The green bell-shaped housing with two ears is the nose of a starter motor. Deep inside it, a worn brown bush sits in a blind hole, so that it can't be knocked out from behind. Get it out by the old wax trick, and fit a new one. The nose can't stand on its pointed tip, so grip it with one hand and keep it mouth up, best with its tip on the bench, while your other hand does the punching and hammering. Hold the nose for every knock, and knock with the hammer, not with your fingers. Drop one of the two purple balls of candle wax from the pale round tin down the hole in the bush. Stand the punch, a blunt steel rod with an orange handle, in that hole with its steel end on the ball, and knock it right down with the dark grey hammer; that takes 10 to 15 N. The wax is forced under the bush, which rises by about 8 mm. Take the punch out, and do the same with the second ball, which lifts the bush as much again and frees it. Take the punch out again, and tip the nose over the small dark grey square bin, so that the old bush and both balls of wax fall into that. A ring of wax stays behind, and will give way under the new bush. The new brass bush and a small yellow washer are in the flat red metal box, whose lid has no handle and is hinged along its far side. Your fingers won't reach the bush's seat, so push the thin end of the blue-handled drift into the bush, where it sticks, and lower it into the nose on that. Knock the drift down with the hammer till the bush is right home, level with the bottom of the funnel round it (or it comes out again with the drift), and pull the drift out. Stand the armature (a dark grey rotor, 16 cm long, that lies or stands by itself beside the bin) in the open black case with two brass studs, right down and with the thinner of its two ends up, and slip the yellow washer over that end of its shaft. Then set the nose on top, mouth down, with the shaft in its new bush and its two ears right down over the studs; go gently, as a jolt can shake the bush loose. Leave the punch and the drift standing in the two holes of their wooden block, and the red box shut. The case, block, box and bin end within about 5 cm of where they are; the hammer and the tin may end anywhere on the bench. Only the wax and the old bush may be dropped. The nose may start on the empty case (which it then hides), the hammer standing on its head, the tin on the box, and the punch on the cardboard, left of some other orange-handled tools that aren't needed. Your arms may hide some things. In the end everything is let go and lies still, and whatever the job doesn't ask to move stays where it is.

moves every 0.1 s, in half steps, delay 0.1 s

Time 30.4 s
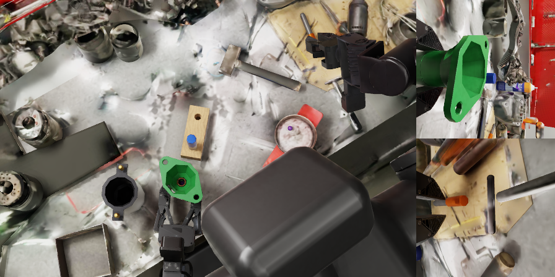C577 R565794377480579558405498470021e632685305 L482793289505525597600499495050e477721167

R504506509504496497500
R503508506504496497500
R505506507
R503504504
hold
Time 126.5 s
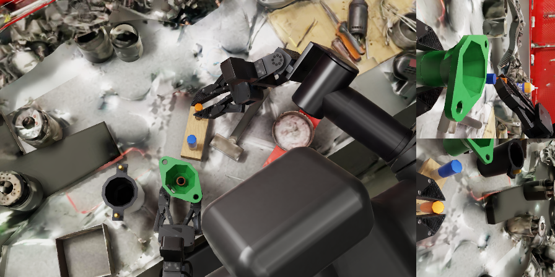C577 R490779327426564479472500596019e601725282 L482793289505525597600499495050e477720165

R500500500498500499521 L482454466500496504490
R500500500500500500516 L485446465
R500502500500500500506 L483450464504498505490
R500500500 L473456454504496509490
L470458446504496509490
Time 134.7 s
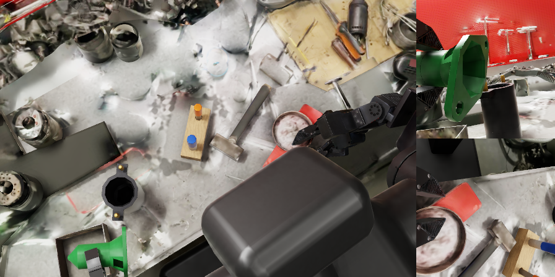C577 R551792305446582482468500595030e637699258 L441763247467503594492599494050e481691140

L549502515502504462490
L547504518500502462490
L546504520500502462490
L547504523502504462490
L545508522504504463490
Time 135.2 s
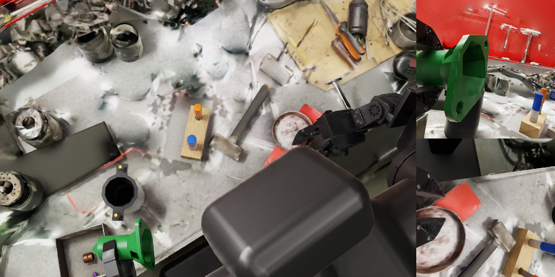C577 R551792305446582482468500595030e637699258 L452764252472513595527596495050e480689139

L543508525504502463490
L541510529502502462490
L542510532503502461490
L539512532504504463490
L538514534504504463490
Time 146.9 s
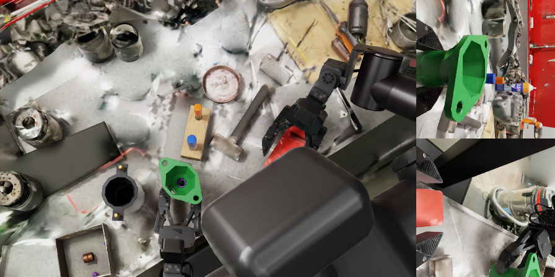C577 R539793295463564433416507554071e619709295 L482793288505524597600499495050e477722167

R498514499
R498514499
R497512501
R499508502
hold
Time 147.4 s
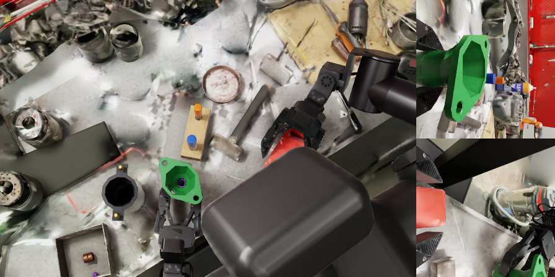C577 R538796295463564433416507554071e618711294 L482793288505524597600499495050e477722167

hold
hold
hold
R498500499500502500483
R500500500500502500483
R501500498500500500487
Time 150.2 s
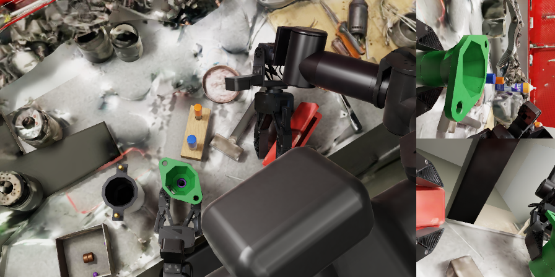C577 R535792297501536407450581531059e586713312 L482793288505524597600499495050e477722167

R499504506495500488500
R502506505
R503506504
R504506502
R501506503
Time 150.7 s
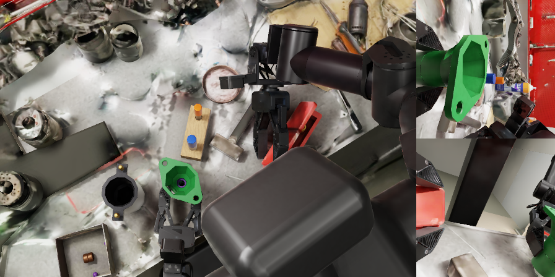C577 R534792297503533406453584528058e581711315 L482793288505524597600499495050e477722167

R501506503
R504506502
R504506502
R501506503
R501506503
R504506502
R504506502
R501506503
R501506503503500499514
R504506502503500499512
R504504502503500499509
Re497486514
R502496496509500514500e535476519
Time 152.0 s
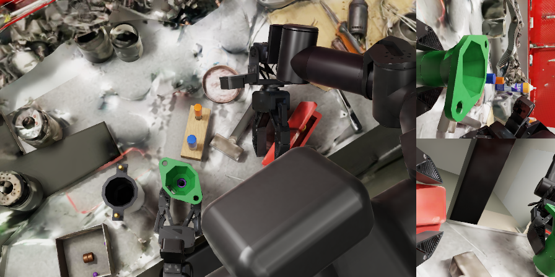C577 R534792297502534406453584529069e584710315 L482793288505524597600499495050e477722167

R507494499520498526500
R506486497522498532500
R504482493520498531500
R503482495519500533500
R504482497521500534500
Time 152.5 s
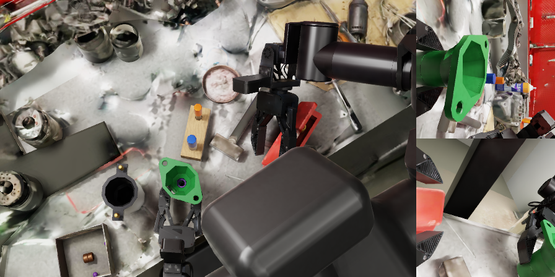C577 R534790297491551415433560543069e600703317 L482793288505524597600499495050e477722167

R509482496520500531500
R511482492520500531500
R515484490522500532500
R517482489520500531500
R517474489520500531500
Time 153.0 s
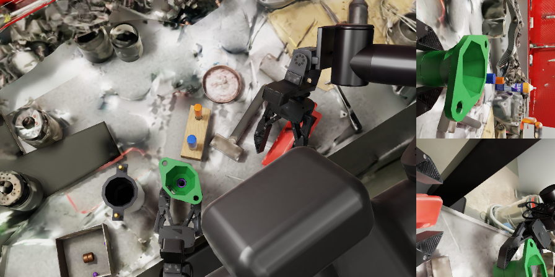C577 R535785296473562426419528552069e616694314 L482793288505524597600499495050e477722167

R517468489521500529500
R517458489517498527500
R517454489517498527500
R510474494510500515500
R507492495
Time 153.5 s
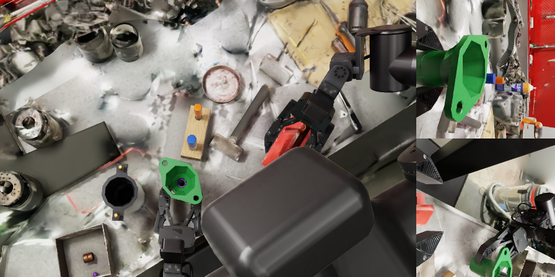C577 R539776294459565436416500554069e627685311 L482793288505524597600499495050e477722167

hold
hold
hold
R514506525506500501467
R526514553512500504467
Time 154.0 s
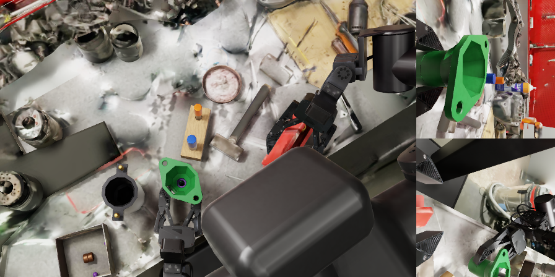C577 R539776295458565437416499554062e628684310 L482793288505524597600499495050e477722167

R534520568516500504475
R522514548512500502491
R519524542508502502500
R521540545510500503500
R514532533508502502500
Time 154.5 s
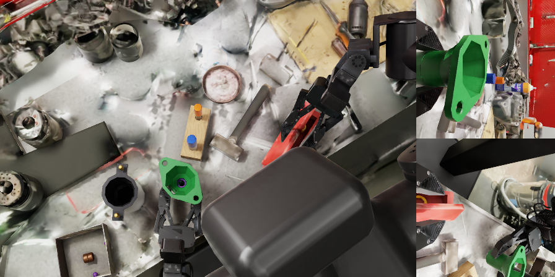C577 R547782308457570444416491553037e627685311 L482793288505524597600499495050e477722167

R497528514504502505500
R493540505503500506500
R485524508504500509500
R477500513508500511500
R473488517507500508500
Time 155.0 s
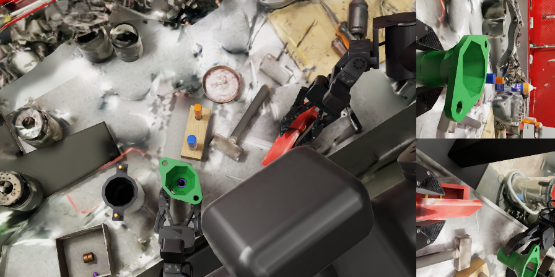C577 R544788312452570448417482553037e623690311 L482793288505524597600499495050e477722167

R471484516503500506500
R470484518
R469486520500500500500
R469488520497500496500
R466486518497500496500e482516504
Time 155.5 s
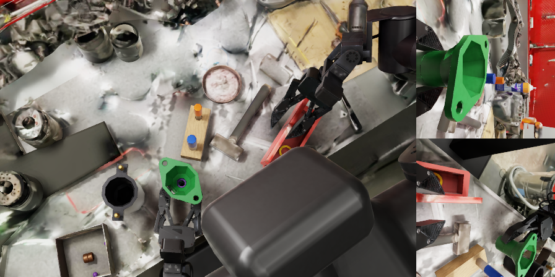C577 R538785316451570448417482553037e623689312 L482793288505524597600499495050e477722167

R475444514
R486398506
R498430504
R499478502
hold
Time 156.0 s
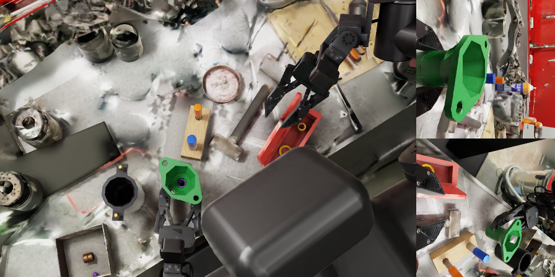C577 R534771318451570448417482553037e625685313 L482793288505524597600499495050e477722167

hold
hold
R474502493494516499500
R446502487491532500500
R437500478491534500500
R438496476489534499500
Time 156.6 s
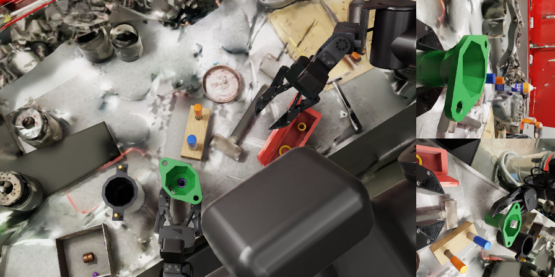C577 R527772317444569454427485566037e626684312 L482793288505524597600499495050e477722167

R438494476489536499500
R438496476491536500500
R438498476491534500500
R435500477489534499500
R437504478490532502500
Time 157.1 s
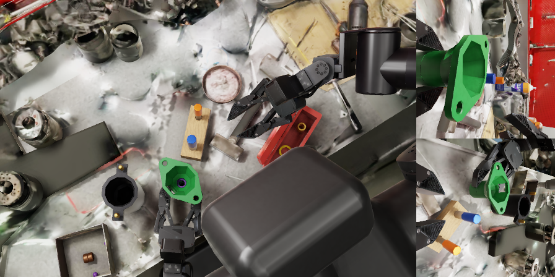C577 R509772314431566472457493590037e627686310 L482793288505524597600499495050e477722167

R445504480492526502500
R459506483493522501500
R465506488496518500500e490534485
R472508489496514500500e491532484
R475506491496510503500
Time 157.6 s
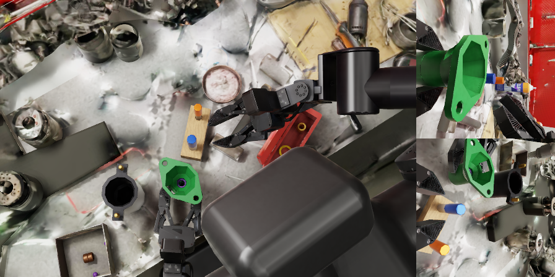C577 R499774311426565483475498597037e624693308 L482793288505524597600499495050e477722167

R482506495497508501500
R485506499498508499500
R486504497499508502500
R487502495499506502500
R488504496497506501500
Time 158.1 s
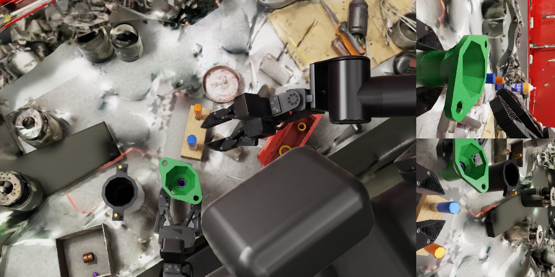C577 R496776310425565487482499598037e622697307 L482793288505524597600499495050e477722167

R486504497497506501500
R492502498
hold
hold
hold
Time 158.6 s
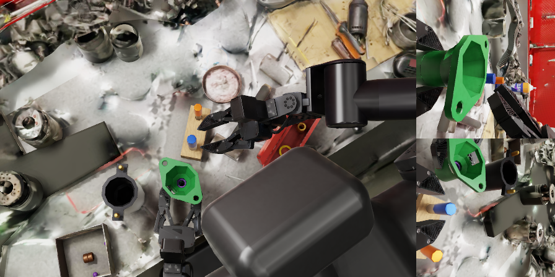C577 R494776309425565488484500599037e620699306 L482793288505524597600499495050e477722167

R486510501
R476520498
R474520498
R480516499
R488510501
R489508499
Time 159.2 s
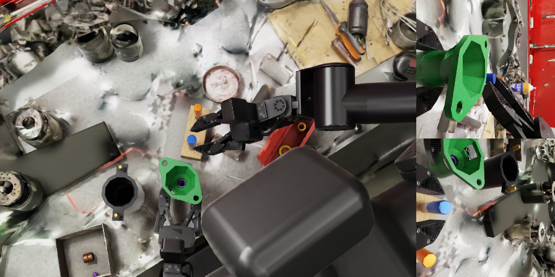C577 R489780309424564488485500599037e617703306 L482793288505524597600499495050e477722167

R489508499
R490508497
R490510497
R489510499
R489508499
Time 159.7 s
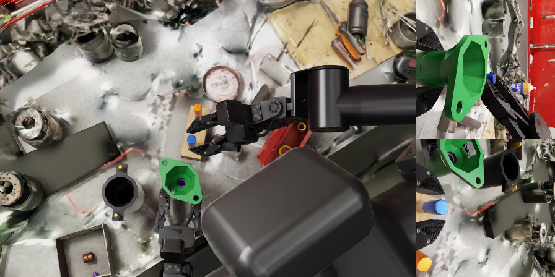C577 R487782309424564488485500599037e615705305 L482793288505524597600499495050e477722167

R494504499
hold
hold
hold
R500500500500500500463
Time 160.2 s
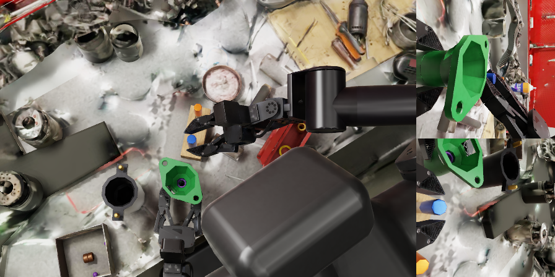C577 R486783309424564488485500599037e614706305 L482793288505524597600499495050e477722167

R500500500500500500463
R500500500500500500474
R500500500500500500479
R500500500500500500479
R500500500500500500479
R500486500
R500472500
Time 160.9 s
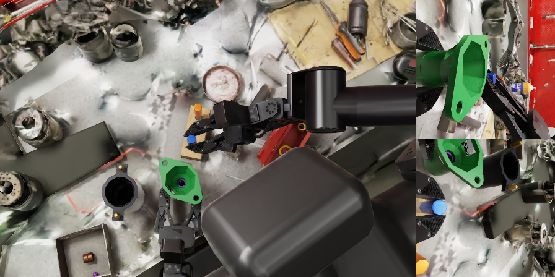C577 R486782308425565488484500599022e615705306 L482793288505524597600499495050e477722167

R499458502
R498454504
R527444510500498500490
R555436516500496500490
R567450522502494501490
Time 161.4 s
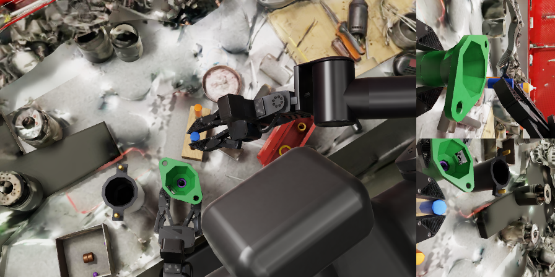C577 R492770310425565487483501599022e620698308 L482793288505524597600499495050e477722167

R566464517502494501490
R568472513500494500490
R539482507
R542484511501496498490
R553474510
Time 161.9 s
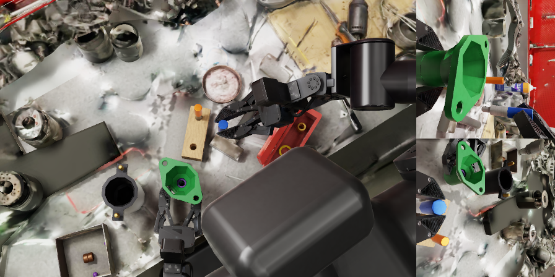C577 R505763312426565482478501597022e630682308 L482793288505524597600499495050e477722167

R567472520500496500490
R541484508
R544490512501496498490
R555480511500494500490
R571482520501496498490
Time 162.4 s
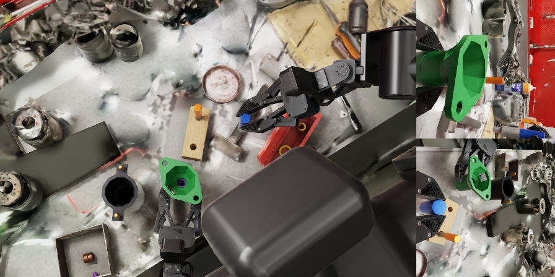C577 R519758316426564479473500596022e635669307 L482793288505524597600499495050e477722167

R544490510
R547496509500496500490
R561492510499494502490
R578500519500494496490
R547500509
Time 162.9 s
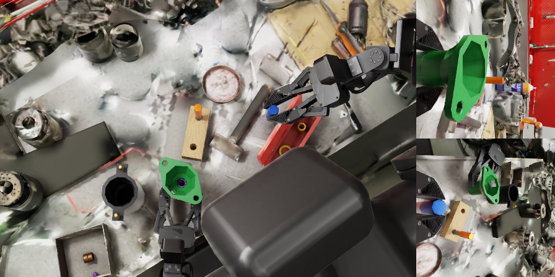C577 R533755319427564476468500595022e637658306 L482793288505524597600499495050e477722167

R543512509501496498490
R555520507499494502490
R572530513500494500490
R562542508501494498490
R546552504499494497490
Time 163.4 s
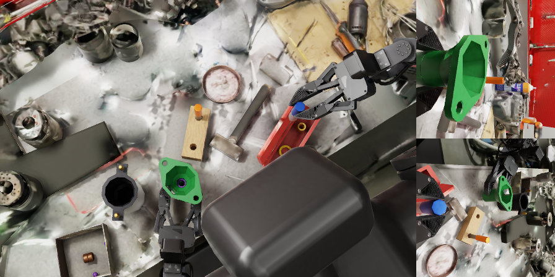C577 R547761321429565473463499593022e638657305 L482793288505524597600499495050e477722167

R532546499
R524536502499498502490
R514520499
R507520499
R503520499
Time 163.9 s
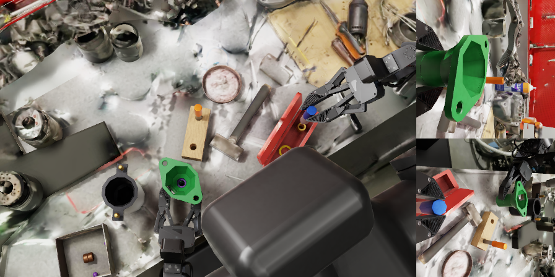C577 R552769322429564470461500592022e637664305 L482793288505524597600499495050e477722167

R504522497500498500490
R503516499
R500512500
R501512498
R501512498
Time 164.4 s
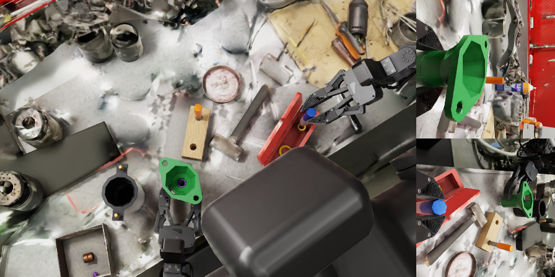C577 R553774322430565470460500592022e637668305 L482793288505524597600499495050e477722167

R503512499
R501510498
R501506498
hold
hold
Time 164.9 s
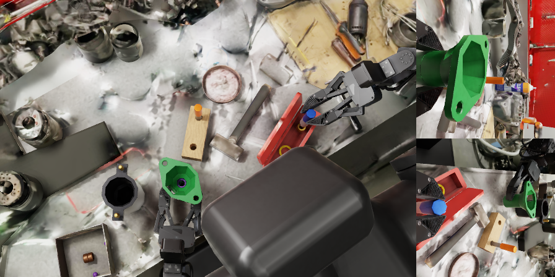C577 R554776322430565470461500592022e636671305 L482793288505524597600499495050e477722167

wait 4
R501506498
R503514499
R503512499
R501508498
R500512500
